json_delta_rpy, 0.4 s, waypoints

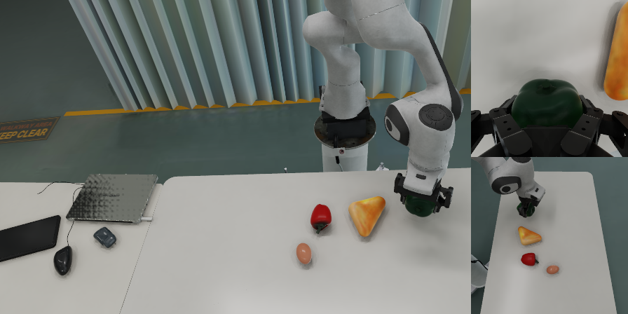R 520 145 68, -3 2 -100, -47 -88 0, 71. Camera 1228 -120 1028, -69 -20 -70, -7 98 -20

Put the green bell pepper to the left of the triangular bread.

{"arm": {"position": {"x": 1.9, "y": 0.9, "z": -28.1}, "rotation": {"roll": -1.0, "pitch": -1.8, "yaw": -0.8}, "grip": 0.37}}
